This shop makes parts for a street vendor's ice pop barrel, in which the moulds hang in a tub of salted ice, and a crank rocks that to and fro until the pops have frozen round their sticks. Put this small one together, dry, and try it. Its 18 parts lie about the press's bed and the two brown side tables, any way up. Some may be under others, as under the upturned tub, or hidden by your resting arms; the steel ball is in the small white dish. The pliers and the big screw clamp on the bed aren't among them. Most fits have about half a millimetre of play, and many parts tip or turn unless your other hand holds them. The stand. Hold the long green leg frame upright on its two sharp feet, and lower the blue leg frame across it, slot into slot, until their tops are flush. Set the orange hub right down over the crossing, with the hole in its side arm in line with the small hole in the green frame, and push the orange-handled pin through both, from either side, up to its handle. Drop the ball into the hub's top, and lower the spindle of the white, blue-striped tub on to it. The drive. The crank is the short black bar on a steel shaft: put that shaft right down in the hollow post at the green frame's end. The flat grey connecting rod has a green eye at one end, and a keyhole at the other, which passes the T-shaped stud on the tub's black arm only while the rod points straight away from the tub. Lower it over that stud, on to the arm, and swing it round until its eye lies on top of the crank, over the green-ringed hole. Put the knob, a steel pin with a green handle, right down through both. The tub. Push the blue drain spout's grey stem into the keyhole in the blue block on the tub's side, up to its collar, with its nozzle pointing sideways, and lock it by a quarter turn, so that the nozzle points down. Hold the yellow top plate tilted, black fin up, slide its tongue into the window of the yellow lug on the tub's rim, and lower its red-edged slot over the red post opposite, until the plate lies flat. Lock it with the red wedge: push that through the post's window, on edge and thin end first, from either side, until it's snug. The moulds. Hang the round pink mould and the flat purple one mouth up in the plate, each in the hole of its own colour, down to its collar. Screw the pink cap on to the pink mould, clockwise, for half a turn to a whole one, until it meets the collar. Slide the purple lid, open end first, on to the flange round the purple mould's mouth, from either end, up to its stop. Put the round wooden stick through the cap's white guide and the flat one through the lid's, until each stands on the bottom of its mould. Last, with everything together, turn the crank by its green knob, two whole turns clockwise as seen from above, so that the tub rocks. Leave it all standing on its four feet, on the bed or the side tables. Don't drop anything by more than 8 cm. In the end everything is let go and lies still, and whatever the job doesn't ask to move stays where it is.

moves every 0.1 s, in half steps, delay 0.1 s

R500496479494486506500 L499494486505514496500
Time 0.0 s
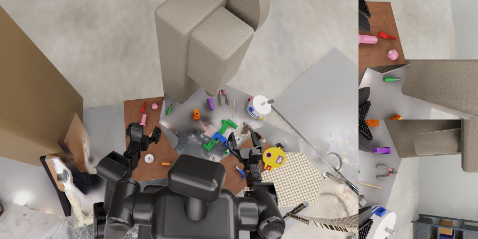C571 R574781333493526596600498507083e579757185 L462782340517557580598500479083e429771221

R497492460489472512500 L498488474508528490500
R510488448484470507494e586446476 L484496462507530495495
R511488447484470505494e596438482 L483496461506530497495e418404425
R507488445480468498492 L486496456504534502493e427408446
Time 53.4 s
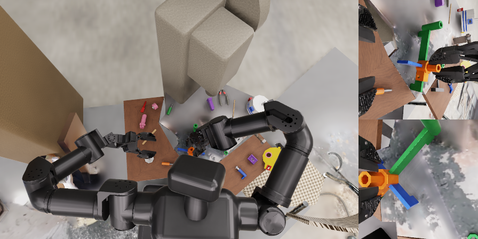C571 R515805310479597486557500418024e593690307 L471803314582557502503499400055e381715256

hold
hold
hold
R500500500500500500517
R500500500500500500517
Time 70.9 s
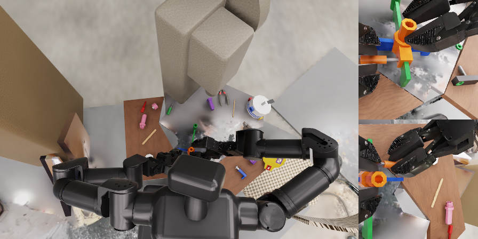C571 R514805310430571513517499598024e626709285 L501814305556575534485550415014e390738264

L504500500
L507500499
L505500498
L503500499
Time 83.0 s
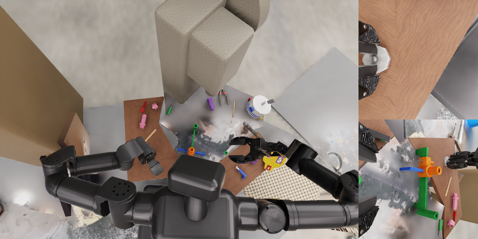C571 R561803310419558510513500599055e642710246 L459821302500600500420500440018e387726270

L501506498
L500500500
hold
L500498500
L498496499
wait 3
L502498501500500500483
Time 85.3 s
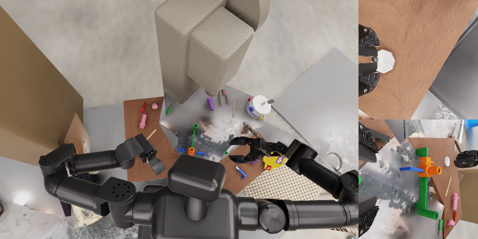C571 R561803310419558510513500599055e642710246 L463808302499600499420499439010e388725273

L601434516503504499492
L594454515
L582468513
L573476513
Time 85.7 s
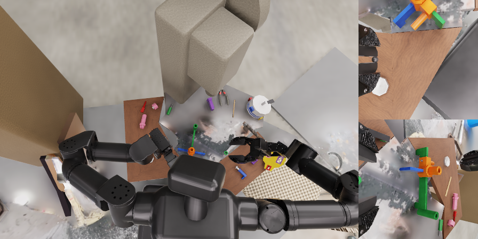C571 R561803310419558510513500599055e642710246 L481797305499600500419499441010e400731289

L549486506e545486552
L549492506e546476553
L557490508500502500492
L572488510
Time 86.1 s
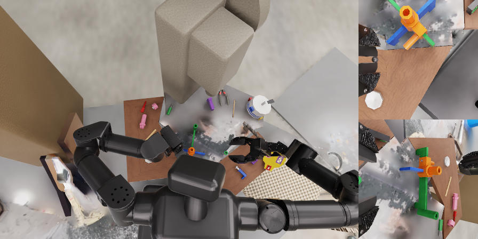C571 R561803310419558510513500599055e642710246 L492794307500600500419500441010e412731300

L547494505e552478542
L546496507e553468541
L547496510501502503492
L551498507
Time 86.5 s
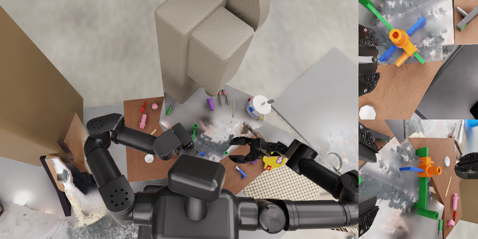C571 R561803310419558510513500599055e642710246 L503792308500600500419500441010e423728308

L539500503
L531500501e538470523
L521500500e527460522
L511504506
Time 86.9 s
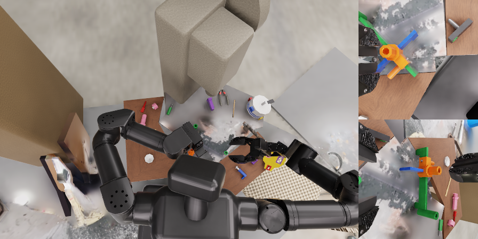C571 R561803310419558510513500599055e642710246 L511792309500600500419500442010e432726312

L508512502
L509514500
L510514499e512486507
L507514499e512484507
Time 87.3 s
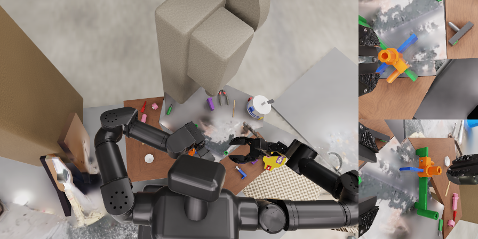C571 R561803310419558510513500599055e642710246 L513794310500600500419500442010e435723314

L506512501
L506512501
L503508499
L501506498
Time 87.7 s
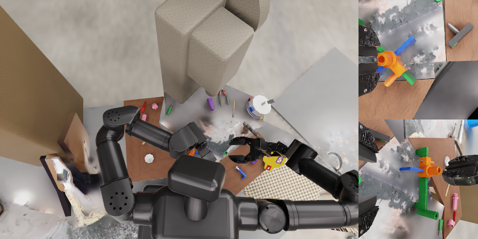C571 R561803310419558510513500599055e642710246 L515795310499600500419500442010e436722315

L501504498
L499504497
hold
hold
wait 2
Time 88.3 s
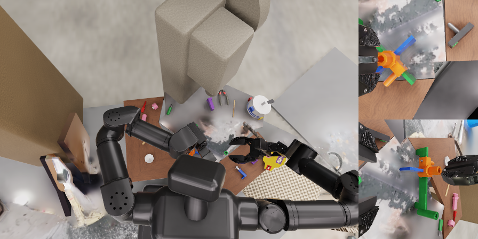C571 R561803310419558510513500599055e642710246 L515796310499600500419500442010e437722315

hold
L501504498
L503510499
L501510498
L500510500
L502510501
L502508501
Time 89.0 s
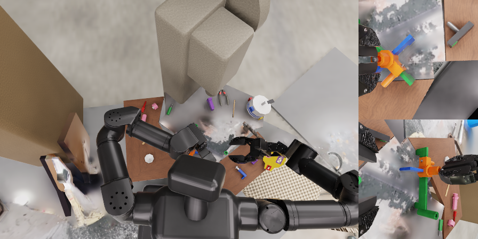C571 R561803310419558510513500599055e642710246 L515798310499600500419500442010e437723315

L502504501
Le503490504
Le503490504
hold
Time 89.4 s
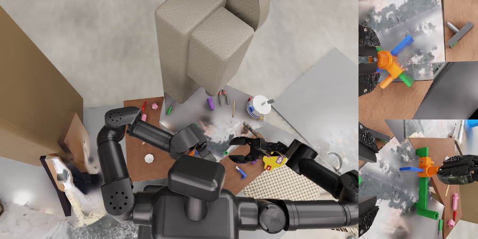C571 R561803310419558510513500599055e642710246 L515799310500600500418500442010e437723315

hold
hold
hold
hold
L500500500500500500515
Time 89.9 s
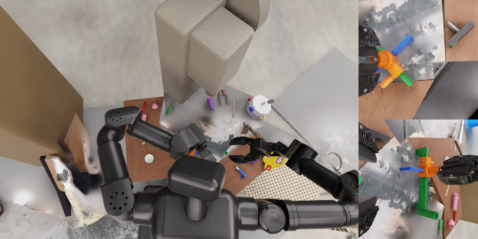C571 R561803310419558510513500599055e642710246 L515799310499600500419500442010e437722315

L500500500500500500515
L500500500500500500513
L500500500500500500506
hold
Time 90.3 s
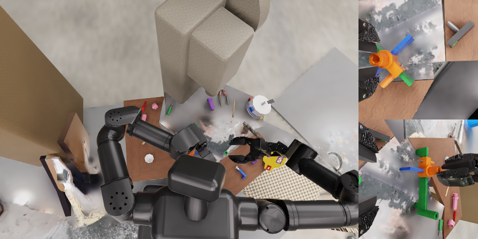C571 R561803310419558510513500599055e642710246 L515799310499600500419499442022e437722315

hold
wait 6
R526468528514484483495 L500468500
R550436555529468464495 L500436500
R561416593540464460491 L481440506495486484507
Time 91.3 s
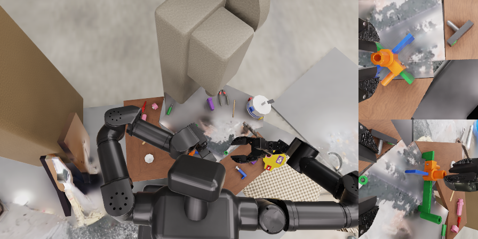C571 R565801311424565506504495600053e642709245 L515796309498600499419498442023e435722314

R564424595540464460493 L455464507489472471507
R575446596538464459491 L431492505480462462513
R576456599537466461493 L427502503478458456510
R580470599536466460491 L420508504477454458515e344528355
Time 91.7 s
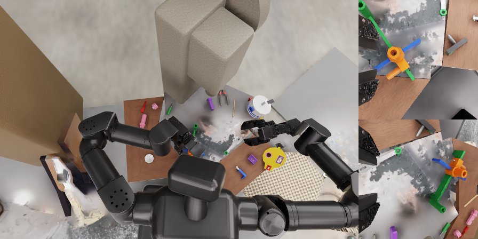C571 R579789329444582508472472592044e642705249 L506789311521597493432509427033e414724303

R581478597536466460493 L420506504477456458511e367496347
R583488598534464459491 L419504506477456458515
R583494598534466459493 L417506509479454459510
R582506595537464458494 L415508510479454459509
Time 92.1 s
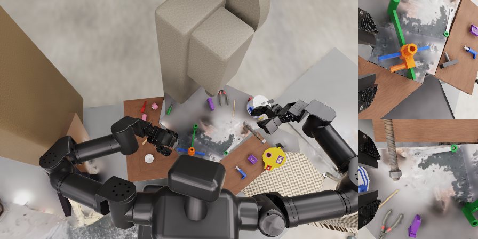C571 R596786348467592518440464572035e639700260 L491790312553584490462513408048e389723274

R578514591537464458500 L413512509476454460506
R569524579535464457500 L411514508476456461500
R562530570535464457500 L411516504476456461500
R533520536517480477500 L444514499485474478500
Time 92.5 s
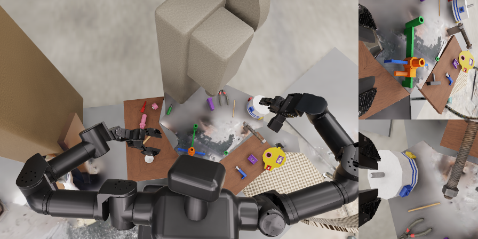C571 R612790367489592538414472542031e636697269 L476790315578562500496505400055e380710256

R504510505503494495500 L476514494494492494500
L502498496
hold
hold
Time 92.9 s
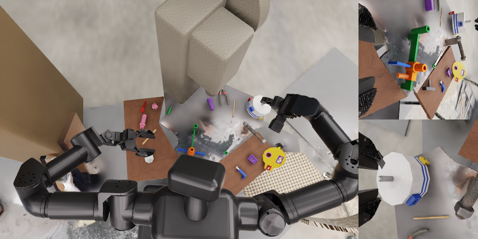C571 R614792369492590542410476536031e635697270 L471792315582557503503501400055e379708253

hold
R499518506
R498530512
R499534511
R503522506
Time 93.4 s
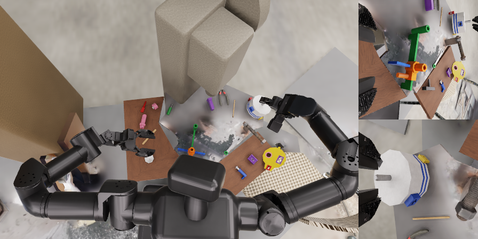C571 R613795371492590542410475535031e634698272 L471792314582557503503501400055e379708253

R503518506
R502518508
R501518507
R503514504
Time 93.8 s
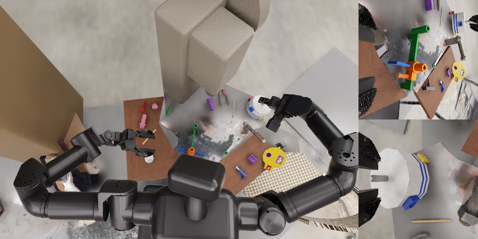C571 R613799372492590542410475536031e633699275 L471792314582557503503501400055e379708253

R500514504
R499514506
R500514504
R503508504
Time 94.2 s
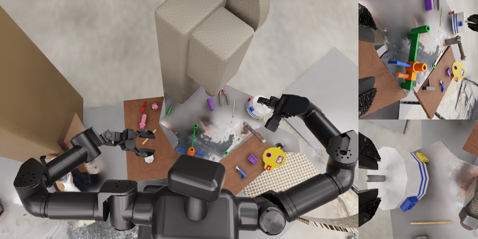C571 R613801373492590542410475535031e632700276 L471792314582557503503501400055e379707253

R502504501
R502502501499500502469
R500502500499500502469
R501502498498500499478
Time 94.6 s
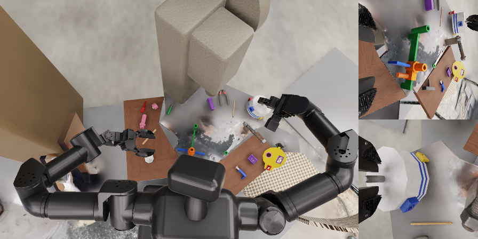C571 R613802374491590542410475536018e632700277 L471792314582557503503501400055e379707253

R501502498498500499489
R500500500498500499489
R500500500500500500489
R501502498
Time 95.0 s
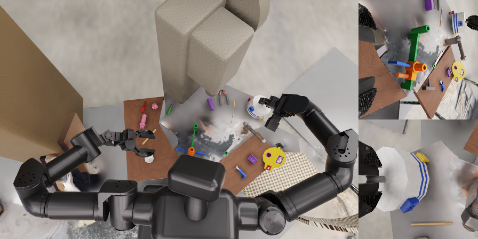C571 R613802374492591542410475536012e631700277 L471792314582557503503501400055e379707253

hold
hold
hold
R496472500501502503490 L548486508483490486491
R491442500502504508490 L595472518467482473491
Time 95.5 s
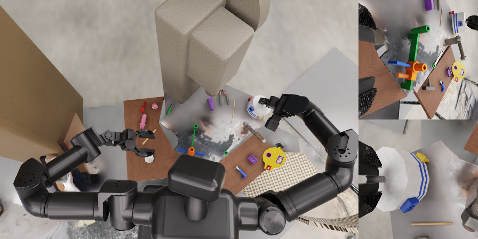C571 R613801373492591541410475536012e632700276 L472791315583556503505498400055e380709254

R459434507513514530490 L623464522462482465484
R432444511523522549490 L619462524462480465488
R421462491520522559490 L616464525462480465483
R418466478516522561490 L615466524462480465487
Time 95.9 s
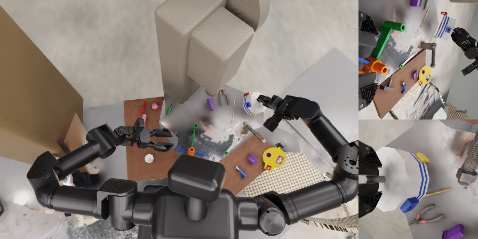C571 R604792373475582551424451542012e637701267 L495784319593536503515468406039e383721262

R419464465513520564490 L616466525461480467486
R419464453510516565490 L616468522459480466491
R420464438507514563490 L616466521459480466495e555594521
R420466426506512565490 L616468521459480466500e565600511
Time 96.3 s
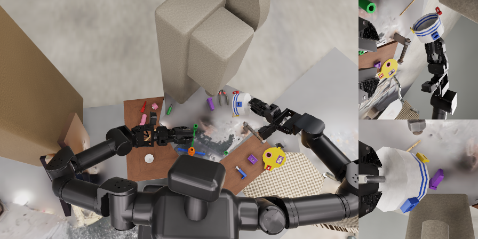C571 R588785365450560562461420545012e641706254 L518777324598514510517440422025e391736269

R422470414501506564490 L568480512478488479500
R425474404498504563490 L521496503494496494500
R430474402498502558490 L497502505
R432476399497498555490
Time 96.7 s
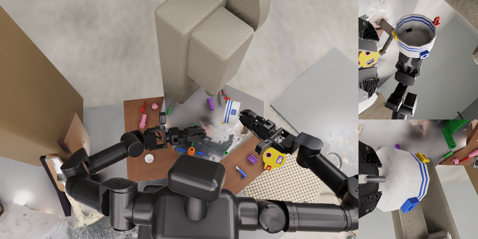C571 R573778347432531566503411545012e643709242 L530774326599504516514428432025e398747270

R438476397494496552490
R441478395494494549490
R442480393496492545490
R443482391494490545490
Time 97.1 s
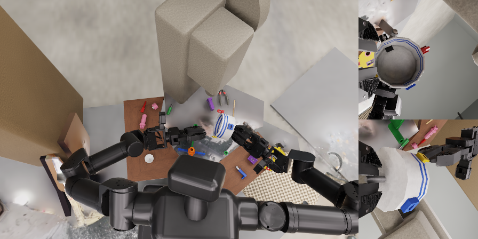C571 R560773326423506563533419548012e643711239 L530774326599504516514428432025e398747270

R467490436495494527490
R488500480496498507490
R500496504
R500494504
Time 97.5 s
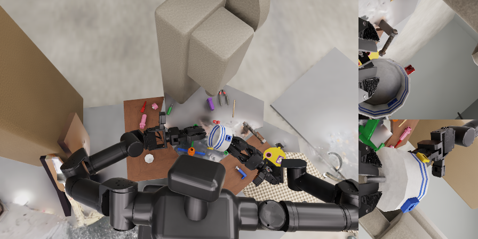C571 R555772315420496561543426552012e642712241 L530774326599504516514428432025e398747270

R500494504
R500494504
R500496504
R501498503
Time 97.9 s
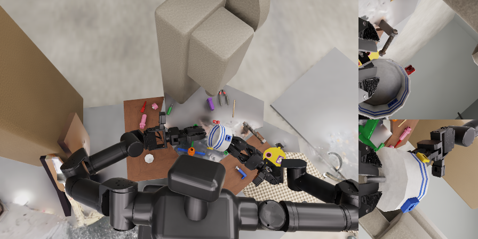C571 R554772315421496561543426552012e642712241 L530774326599504516514428432025e398747270

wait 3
L519502503
L532502504498500499500
L535500503
L522504501
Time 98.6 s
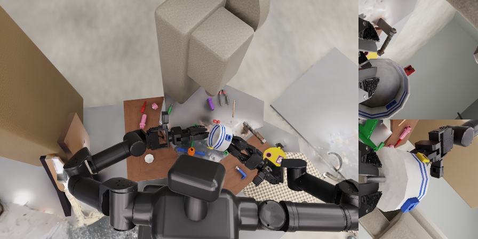C571 R555771315421496561543426551012e642712241 L534774327599504517514428433025e400749272

L518504501
L517504502
L517504502
L515504501
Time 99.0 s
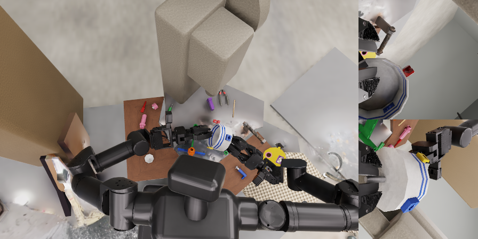C571 R555771315421495561543426551012e642712241 L537774327599504517514427433025e403751273

L513504501
L513502501
L513502501
L509504500
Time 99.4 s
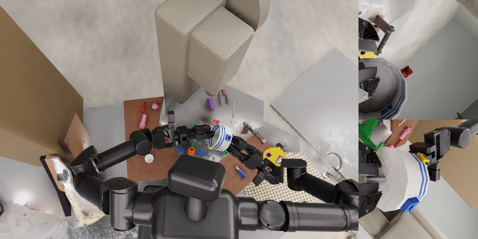C571 R555771315421496561543426551012e642712241 L540774328599504517514427433025e405752274

L504504500
hold
L501502498498500499476
L501502498498500499476
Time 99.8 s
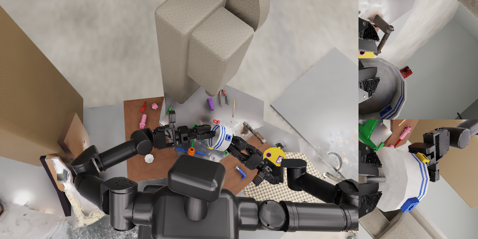C571 R555771315421496561543426551012e642712241 L541774328599504517514427433021e406753274

L501502498498500499484
hold
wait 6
R500498500500500500517
R500498500500500500517
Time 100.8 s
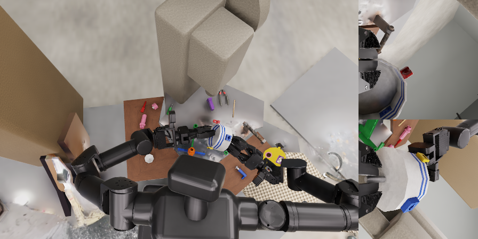C571 R555771315421496561543426551013e642712241 L541775328599504517514427433003e406753274

R500500500500500500515
R499502497500500500507
hold
hold
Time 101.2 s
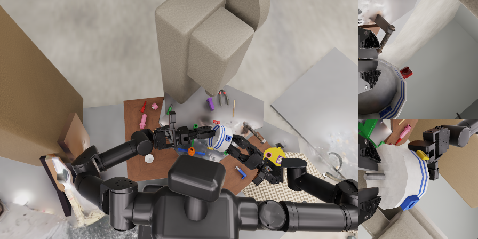C571 R555771316421495561544426551027e642712240 L541775327599504516514427434003e406753274

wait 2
R513502489
R524502481
R527504485
R523504487
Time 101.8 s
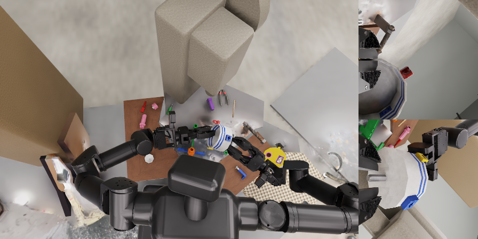C571 R557771313421495561544426551027e643712238 L541775327599504517514427434003e406753274

R520502488
R518502492
R514502492
R514502492
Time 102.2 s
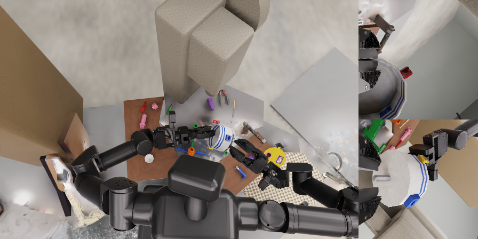C571 R560771311421495561543426551027e643711235 L541775328599504517514427433003e406753274

R516502493
R516502493
R511502497
R505500498
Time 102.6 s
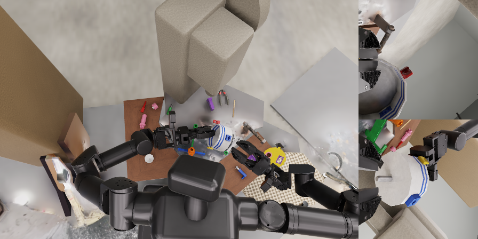C571 R562772309421495561543426551027e643711233 L541775328599504517514427433003e406753274

hold
hold
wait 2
R499516502477490496508 L480500496510504524498
R496532503456480492508 L456502492519510549498
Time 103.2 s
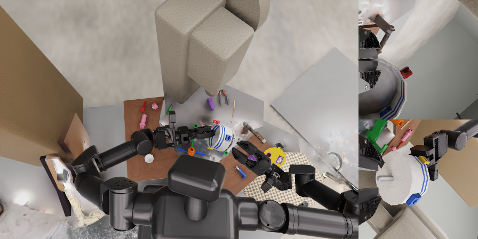C571 R562773309420498560542428555028e643711233 L540775327598507516516428433003e405751275

R502534505451480489514 L445490497526514557498
R503536504449480488511 L446486498527514556498
R501536503450484486515 L447486496527514556498
R498534504449486485511 L446490495526514557498
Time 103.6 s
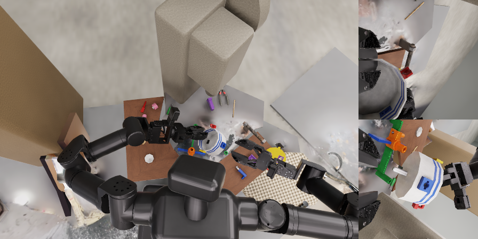C571 R562781309413524543528451583042e643710231 L530776325589543511534449421003e399738282

R495532502448488483511 L446488498526514557498
R494532503449488481507 L449486497527514556498e534462562
R494528506450492479505 L453486495525514555498e546464566
R493528508451494478500 L454488493523514554498
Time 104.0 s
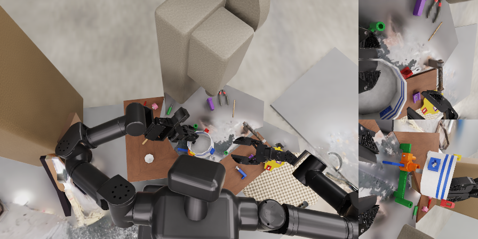C571 R562789309415548521516485598053e643709232 L518776323565575514541481411003e402728292

R494512506474496488500 L469508499517510539498
R494498506495496497500 L480528498510508524498
L489526496501502510498
L496510500
